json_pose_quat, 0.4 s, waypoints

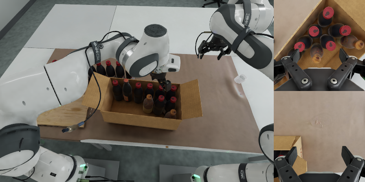R 550 -347 332, 0 -1 -100, -4 -100 1, 88. L 399 -83 279, 9 -15 -98, -79 -62 3, 87. Camera -7 -3 871, 52 5 -85, 7 -100 -1
{"right": {"position": [0.550, -0.347, 0.332], "rotation": [0.007, 1.000, -0.022, 0.002], "gripper": 0.088}, "left": {"position": [0.399, -0.083, 0.279], "rotation": [0.049, 0.896, -0.435, 0.072], "gripper": 0.087}}

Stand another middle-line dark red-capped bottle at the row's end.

{"left": {"position": [0.368, -0.100, 0.240], "rotation": [0.035, 0.900, -0.427, 0.077], "gripper": 0.088}}
